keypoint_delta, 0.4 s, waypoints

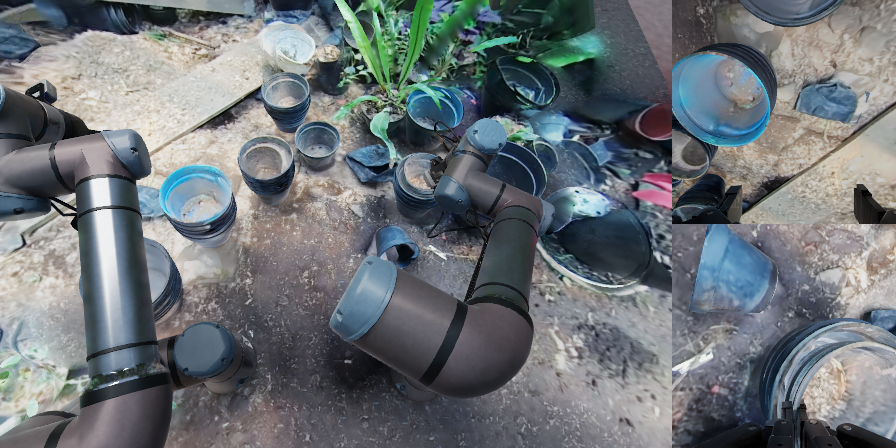R 300 891 581, -5 97 22, -43 -23 87, 5. L -469 645 515, 3 88 47, -100 2 3, 87. Camera 1088, 2 89 46, 100 -2 0

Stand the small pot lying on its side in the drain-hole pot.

R500476499507503485492496515
